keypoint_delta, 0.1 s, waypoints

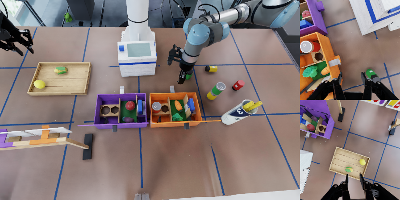R -534 498 465, 0 100 -1, -92 -1 -39, 40. L 215 675 468, 1 100 -1, 27 0 96, 68. Camera 793, 4 90 43, 100 -5 0

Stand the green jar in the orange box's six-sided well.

R500500499504500505496500500 L574521585515499493482499507
